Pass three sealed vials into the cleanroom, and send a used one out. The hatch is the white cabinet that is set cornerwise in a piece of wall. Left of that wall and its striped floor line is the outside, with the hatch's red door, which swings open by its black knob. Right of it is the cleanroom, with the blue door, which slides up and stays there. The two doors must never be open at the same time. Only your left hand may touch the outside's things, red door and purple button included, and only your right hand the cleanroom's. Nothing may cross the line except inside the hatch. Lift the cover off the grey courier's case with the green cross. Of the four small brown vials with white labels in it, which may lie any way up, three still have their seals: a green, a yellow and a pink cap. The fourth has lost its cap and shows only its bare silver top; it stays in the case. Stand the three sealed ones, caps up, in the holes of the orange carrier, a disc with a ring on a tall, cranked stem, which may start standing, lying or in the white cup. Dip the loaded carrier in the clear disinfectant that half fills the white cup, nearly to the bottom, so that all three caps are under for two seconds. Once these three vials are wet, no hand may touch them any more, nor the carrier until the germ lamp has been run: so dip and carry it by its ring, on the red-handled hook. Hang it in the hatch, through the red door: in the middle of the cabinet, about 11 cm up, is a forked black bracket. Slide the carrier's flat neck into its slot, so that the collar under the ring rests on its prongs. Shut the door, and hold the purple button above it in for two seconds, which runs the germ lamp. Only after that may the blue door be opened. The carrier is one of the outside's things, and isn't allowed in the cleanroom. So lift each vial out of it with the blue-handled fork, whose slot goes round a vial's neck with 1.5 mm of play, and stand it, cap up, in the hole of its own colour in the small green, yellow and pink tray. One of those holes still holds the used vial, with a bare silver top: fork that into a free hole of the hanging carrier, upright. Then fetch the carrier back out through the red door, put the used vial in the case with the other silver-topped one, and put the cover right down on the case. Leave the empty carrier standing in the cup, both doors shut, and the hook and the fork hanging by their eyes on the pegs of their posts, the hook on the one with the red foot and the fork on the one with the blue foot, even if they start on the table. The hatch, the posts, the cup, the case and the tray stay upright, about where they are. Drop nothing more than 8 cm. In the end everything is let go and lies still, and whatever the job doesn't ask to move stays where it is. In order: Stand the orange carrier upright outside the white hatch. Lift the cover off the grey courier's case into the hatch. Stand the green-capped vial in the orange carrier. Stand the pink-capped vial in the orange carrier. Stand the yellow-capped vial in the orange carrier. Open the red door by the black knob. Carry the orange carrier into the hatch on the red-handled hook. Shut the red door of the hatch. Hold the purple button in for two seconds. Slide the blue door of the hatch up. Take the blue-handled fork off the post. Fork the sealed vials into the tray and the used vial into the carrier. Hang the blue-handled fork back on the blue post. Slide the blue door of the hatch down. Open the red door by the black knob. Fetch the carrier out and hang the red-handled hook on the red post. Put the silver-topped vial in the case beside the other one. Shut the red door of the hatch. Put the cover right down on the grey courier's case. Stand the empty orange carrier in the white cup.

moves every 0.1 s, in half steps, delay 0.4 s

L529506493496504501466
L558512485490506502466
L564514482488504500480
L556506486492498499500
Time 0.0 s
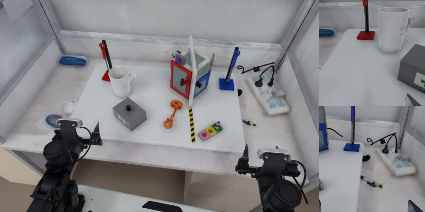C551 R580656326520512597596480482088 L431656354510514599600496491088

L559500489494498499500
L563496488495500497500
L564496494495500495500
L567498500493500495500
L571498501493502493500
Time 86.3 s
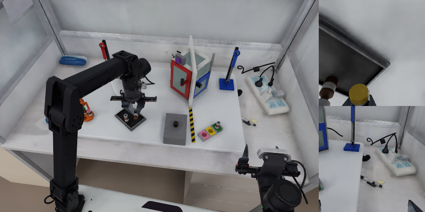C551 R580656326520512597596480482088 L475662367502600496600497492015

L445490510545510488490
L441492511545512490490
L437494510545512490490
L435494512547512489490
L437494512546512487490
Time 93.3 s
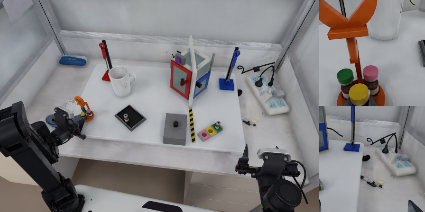C551 R580656326520512597596480482088 L419671372548515586587499451016

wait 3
L489496482
L479492463
L497478450496504501500
L521466447494508503500
L550472464492510501500
L568484485490508500500
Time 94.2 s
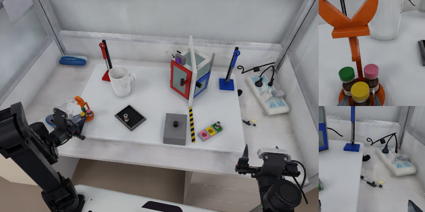C551 R580656326520512597596480482088 L417670369547515587588498453024

L573486497490504502500
L543492500492500499500
L541492501490500500500
L555486502490500502500
L568478504492502503500
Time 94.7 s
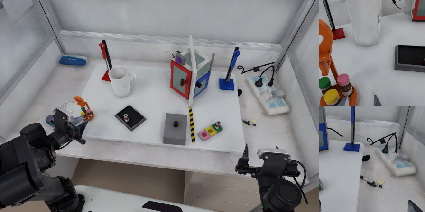C551 R580656326520512597596480482088 L427662363552518583585501447024

L542488505494498501500
L540488505494498501500
L554482506492500503500
L567474508494502503500
L540484507
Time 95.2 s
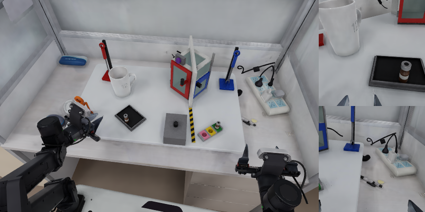C551 R580656326520512597596480482088 L441659362555523580582500443024

L541486511494500503500
L554482515492502503500
L568474518494504503500
L541482513
L540484517496498503500
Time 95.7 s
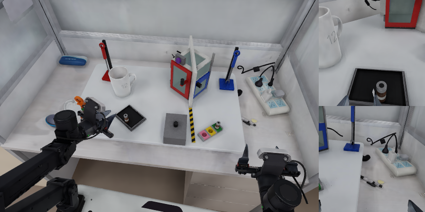C551 R580656326520512597596480482088 L453655363557528578581500441024

L553482523495500505500
L566476527497504505500
L540484519
L540486519496500503500
L554480527494502503500
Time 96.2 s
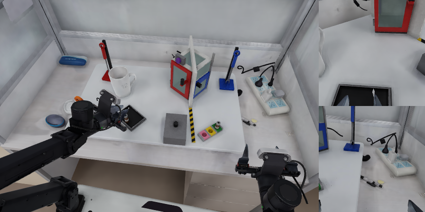C551 R580656326520512597596480482088 L468651367559533574578499438024

L567474530496504503500
L540484519
L540486519497500505500
L553482525495502505500
L566476529495504505500
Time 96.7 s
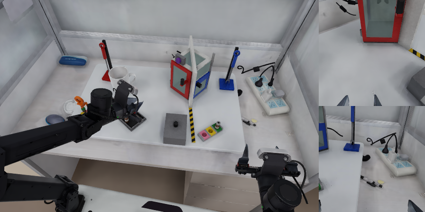C551 R580656326520512597596480482088 L480648372560537571576499435024

L540484519
L540486517496502503500
L551482525496502503500
L562478525496504503500
L542482517
